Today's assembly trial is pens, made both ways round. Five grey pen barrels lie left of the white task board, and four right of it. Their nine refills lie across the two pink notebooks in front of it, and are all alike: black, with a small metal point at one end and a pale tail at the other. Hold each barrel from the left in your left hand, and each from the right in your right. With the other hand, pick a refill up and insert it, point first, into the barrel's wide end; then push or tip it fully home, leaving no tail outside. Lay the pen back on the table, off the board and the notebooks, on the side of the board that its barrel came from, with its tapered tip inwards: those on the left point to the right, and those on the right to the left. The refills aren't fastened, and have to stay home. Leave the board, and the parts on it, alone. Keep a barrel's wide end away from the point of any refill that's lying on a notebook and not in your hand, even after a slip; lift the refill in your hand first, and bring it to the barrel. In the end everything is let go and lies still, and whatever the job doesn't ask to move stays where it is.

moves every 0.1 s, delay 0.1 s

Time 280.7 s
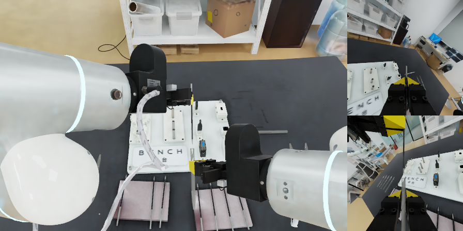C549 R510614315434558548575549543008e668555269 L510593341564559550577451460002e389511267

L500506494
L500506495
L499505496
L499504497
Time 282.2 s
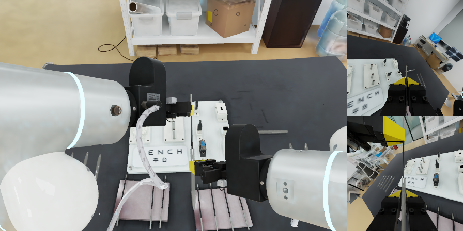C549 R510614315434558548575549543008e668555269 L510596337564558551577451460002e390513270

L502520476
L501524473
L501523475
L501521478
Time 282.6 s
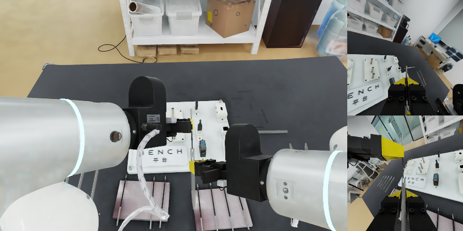C549 R510614315434558548575549543008e668555269 L510603328564558551577451460002e392515273

L501513487
L501507494
hold
hold
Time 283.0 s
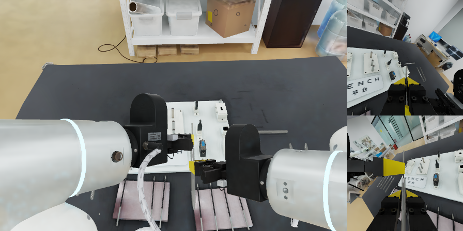C549 R510614315434558548575549543008e668555269 L511606325564559550577451460002e394517275

hold
L500500501500500500514
L500500500500500500513
L494496496500502501508
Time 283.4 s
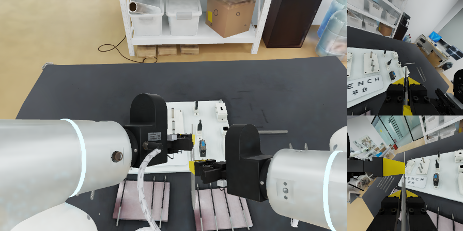C549 R510614315434558548575549543008e668555269 L511606325564559550577451460014e392516274

Re504512499 L488493492500504502500
R508500501499502499493e510511492 L477495488501515507500
R515500500497503500493 L470500484501527511500
R531501511492513497493 L461503495505535514500
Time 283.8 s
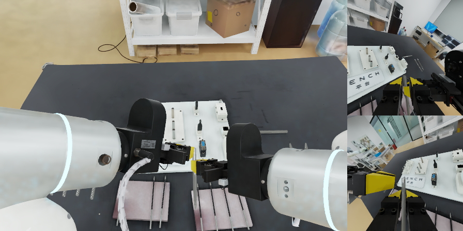C549 R512615315436560548577550541008e670554266 L506609315568567530568458440014e380515266

R545504524486523494493 L460506502509541515500
R547503529481529493493 L463507507510543513500e462512476
R544502532477532493493 L467508506511544512500e480510491
R540500534477533495493 L471510507512545510500
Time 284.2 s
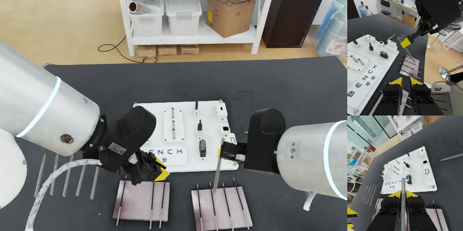C549 R532619328462579548587548489008e670543260 L492616309560580494519478404014e364518256

R537496536479533496493 L475512504512547510500
R537495540481533497493 L478513502512548511500
R537494545483533498493 L481513501513548510500
R539496547484533499493 L484511500515548509500
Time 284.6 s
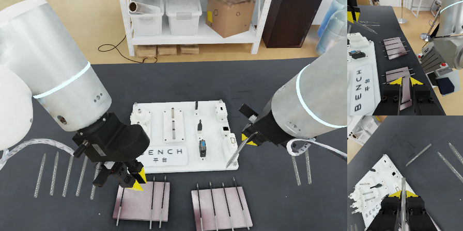C549 R549622342487594532569531434008e665534261 L480624307533591473452492413014e365520259

R540498549484534500493 L484512498516549509500
R541499550485534500493e482495517 L486512495518549508500
R542500551486533499493e479496520 L487513493519548507500
R539515545488528499493 L488515489517543505500
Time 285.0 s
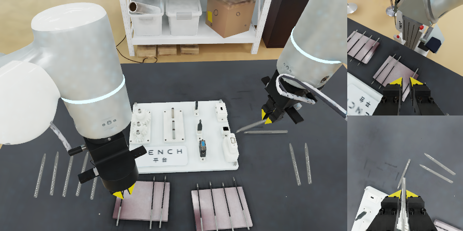C549 R566624358499599511527511404008e660534267 L472631306504599485406499465014e370519263

R532529540490524500493 L489515488515538502500
R523546524492516500493 L492514491510525500500
R515554514495509500493 L494513492505513499500
R508546503497503500493 L497508497502505499500
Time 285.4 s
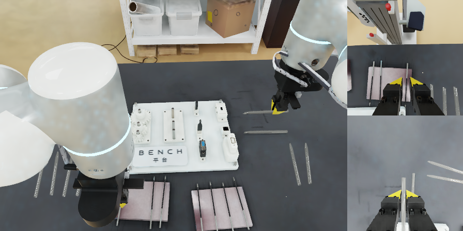C549 R575637370500600503502503400008e655538274 L469637303500600500400500504014e369517261

R506536499e495507509 L498503498
R503520498e495501505
R502512497
R499506498
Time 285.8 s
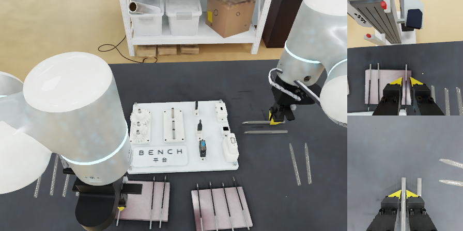C549 R577646370500600501501501400008e654541276 L468638303500600500400500505014e368518261

R499503498
R499501498
R500501499
hold
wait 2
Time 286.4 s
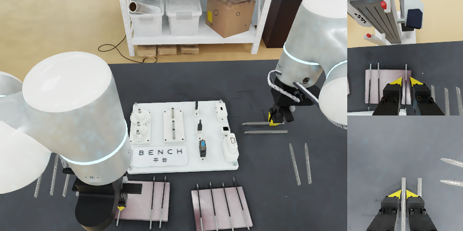C549 R576647370500600501502501400008e654541277 L468638303500600500400500504014e368518261

R500501499499500500516
R500500499499500500516
R500491500500498500512
R500482499500496500500
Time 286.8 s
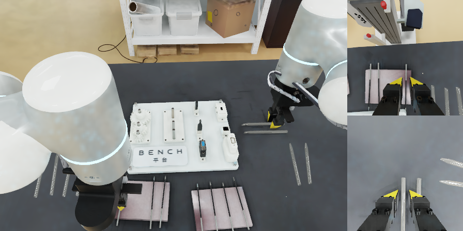C549 R576647369500600500503500400022e654540276 L468638303500600500400500505014e368518261

R500472495501480500500
R500467490501464501500
R500475485500455501500
R502485484500451501500e508489486
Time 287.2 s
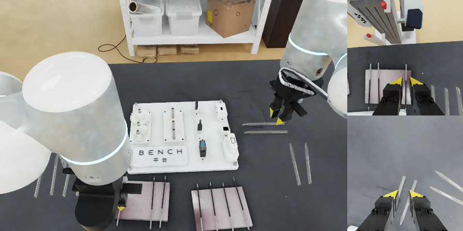C549 R576637366500600500550500413022e656537273 L468638303500600500400500505014e368518261

R503495481500451500500e507491487
R505498481500451500500
R503500480500451500500
R504500481500451500500
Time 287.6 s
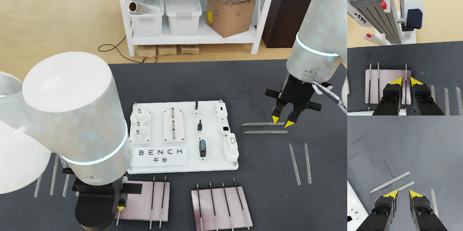C549 R577636359500600500596500472022e659535268 L468638303500600500400500505014e368518261

R503500480500450500500
R503500480500451500500e506493488
R504500480499451500500e505491488
R505500480499451499500
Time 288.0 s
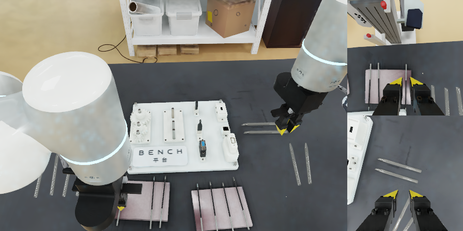C549 R578636352500600500588500548022e663535264 L468638303500600500400500504014e368518261

R504499481500451500500
R503500481500451500500
R504500481500451500500
R503500480500451500500e505493486
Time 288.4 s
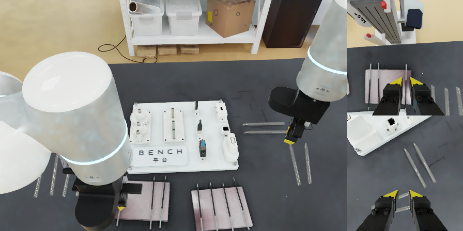C549 R579636345500600500530500595022e665534260 L468638303500600500400500504014e368518261

R504500480499451500500e505491486
R505500480500451499500
R504500481500451500500
R503500480499450500500
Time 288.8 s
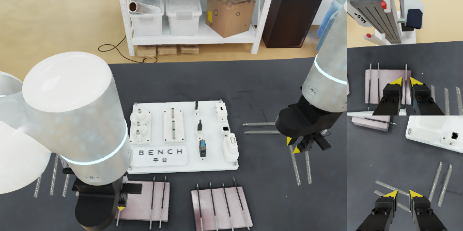C549 R580636338500600500455500589022e668532255 L468638303500600500400500504014e368518261

R504500480500451500500
R503500480500451500500e505492485
R503503481500457500500e503492487
R504506485500463500500
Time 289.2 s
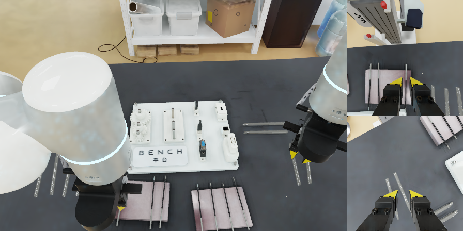C549 R581636331500600501407499536022e670531251 L468638303500600500400500504014e368518261

R504509489499476500500
R504511492499488499500
R502506496500495500500
R501504497
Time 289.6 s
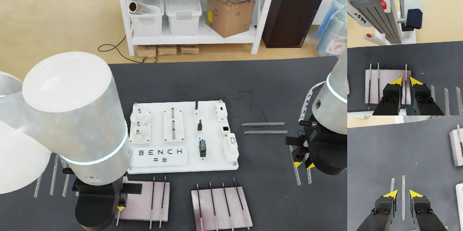C549 R582639328500600501401500512022e671531249 L468638303500600500400500505014e368518261

R502502498
hold
hold
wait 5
R499506501 L500506500
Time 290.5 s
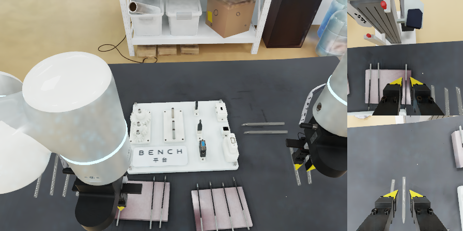C549 R582639328500600500401500513022e671531249 L468638303500600500400500504014e368518261

R499512501 L500512500
R499519499 L499518499
R500523498 L499522498
R500518498 L499517498
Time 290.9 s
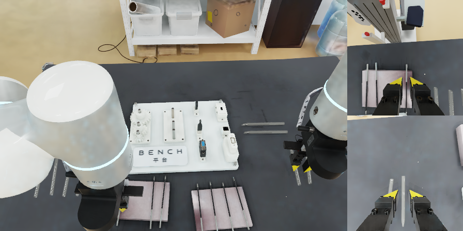C549 R582644329500600501401499513022e671533251 L469643303501600501400501505014e369520263

R500512497 L499512498
R499505499 L499506500
R499502500 L499503500
hold
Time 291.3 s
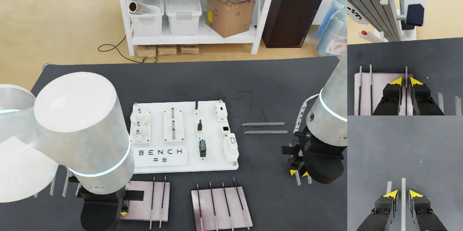C549 R582647328500600500401500513022e671534252 L469645302501600501400501505014e369521265

hold
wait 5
R500500500500501499478 L500500500500499501495
R500500500500501499478 L500500500500499501495
R499500500500500500489 L500500500500500500494
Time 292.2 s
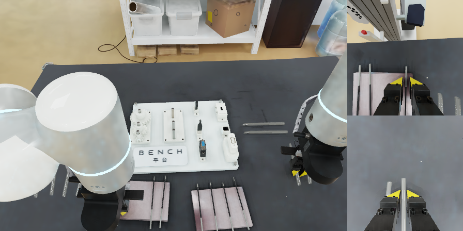C549 R582647328500600500401500514008e671535252 L468645303500600500400500504009e369521265

R500500500500500500493 L500500500500500500495
R500500500500500500493 L500500500500500500495
R500500500500500500493 L499500499
L500500499
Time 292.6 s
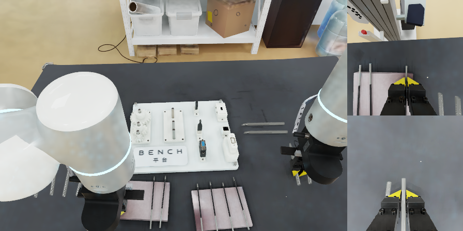C549 R582647328500600500401500513008e671534252 L468645303500600500400500504002e369521265

L500500499
L500500500500500500505
R500493500500501500493 L500495500
R499486500500502500493 L500490500
R492472500498517500493 L504473504497492500500
R485461499497532500493 L508458508494485500500
R477461503498542502493 L516453521491473499500
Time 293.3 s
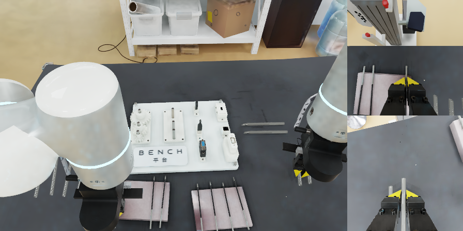C549 R580641326500600494408503539008e670532252 L469638301499600493400499493002e370519264

R473468502497548503493 L520455526488463498500
R475480499496550504493 L522464530486459495500
R475485499496550505493e492487499 L522471530486457493500
R475489496496549506493e493486495 L519477528486457492500
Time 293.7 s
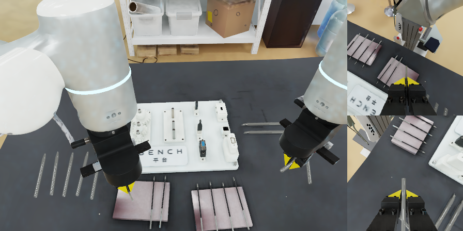C549 R569632325488599492462503592008e667528252 L478622309515596476421496438002e371518263

R477491495497550505493 L518479526487457491500
R474493492497550507493 L518478525489456491500
R473493490497548509493 L517477524490456491500
R471493488498547511493 L517476521490458490500
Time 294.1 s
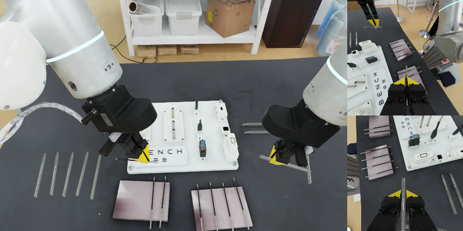C549 R557627325474596502537508592008e666524250 L487612321543588479475490404002e368519262

R468493487500546512493 L518477520491458489500
R466496484501539513493 L519477519491458489500
R466498482501533513493 L520477516491459489500
R466499484502527515493 L523475516492460488500
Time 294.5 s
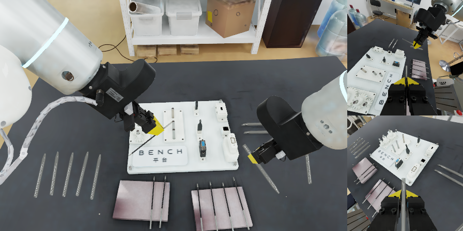C549 R542621322462589526583520552008e666525250 L495602332564577504536476410002e366518258

R463497486504521517493 L525474516493461487500
R461498488506513520493 L528477514494463485500
R457494492509506522493 L529481513496465485500
R457494496508501520493e507559534 L527494504498475490500
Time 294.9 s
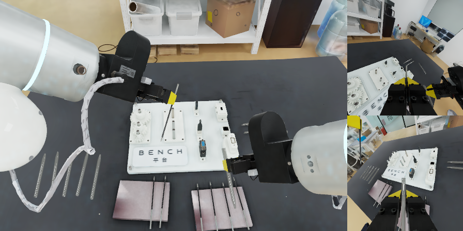C549 R524617316446572544584539538008e668536258 L503589343567563539572454448002e374514260

R455491498508498517493e503566534 L525504497501484494500
R465493501506498510493 L517511494501491498500
R475495499501499506493 L513517490499497501500
R488496500 L507509495
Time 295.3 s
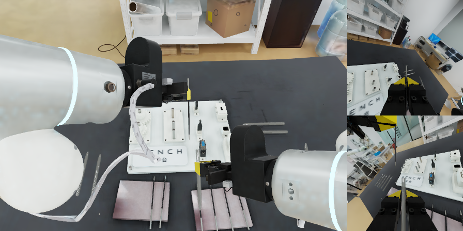C549 R511615315436559548576549542008e669553267 L509591342564559550577450460002e387510265

R495497499e501510503 L503503499
R498498500e502507500
R499499498
R499499498
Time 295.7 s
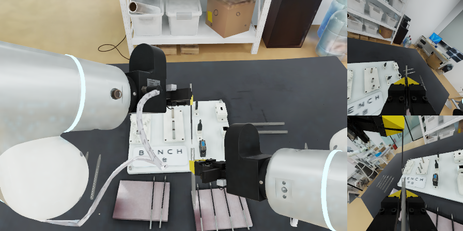C549 R510615315435559548576549543008e668556269 L510593341563559550577451460002e389509265

R500498499
R500499499
hold
hold
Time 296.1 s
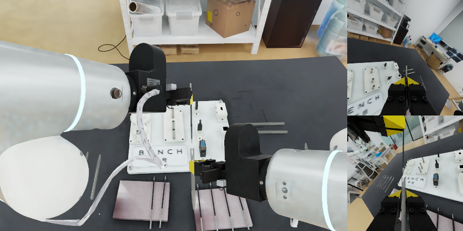C549 R510614315435559548576549543008e668556269 L510592341563559550577451460002e389509266

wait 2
L501503497
L501505495
L500507492
L500507492
L500506493
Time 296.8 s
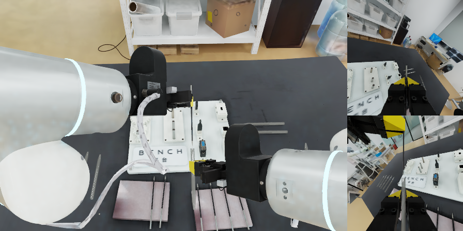C549 R510614315435559548576549543008e668556269 L510594340563559550577451460002e390509266

L500505494
L500504495
L500504495
L501505495
